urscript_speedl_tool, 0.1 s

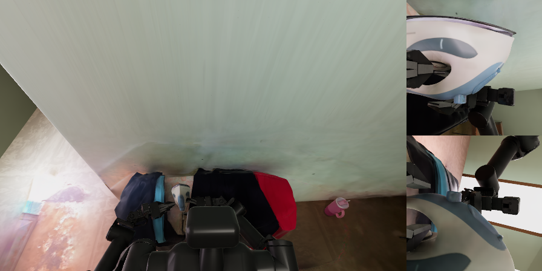R -95 1082 378, -99 13 -10, -12 -21 97, 53. L -162 1070 392, 90 16 39, 37 17 -91, 0. Camera 1183, 1 77 64, 100 -1 0

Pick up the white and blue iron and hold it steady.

speedl(in_tool([0.002, -0.001, 0.018, 0.00, 0.00, 0.00]), a=5) # right
rq_move(130) # right
speedl(in_tool([0.000, 0.000, 0.012, 0.00, 0.00, 0.00]), a=5) # left
rq_move(255) # left
